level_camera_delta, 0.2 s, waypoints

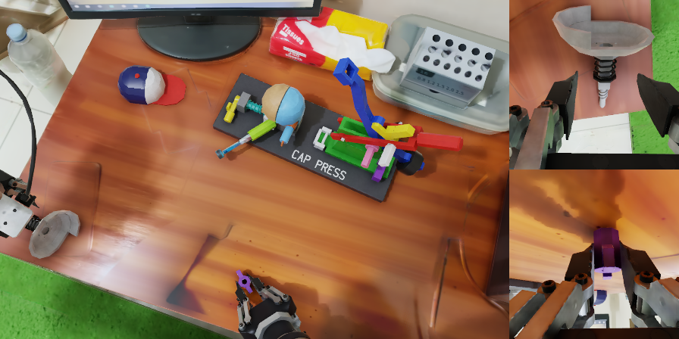R -18 828 68, -38 70 60, -85 0 -53, 19. L -374 764 162, 4 100 -3, -49 -1 -87, 49. Camera 842, 0 95 31, 100 0 0

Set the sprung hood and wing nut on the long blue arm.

R500500500500500500481 L500521499499499501501
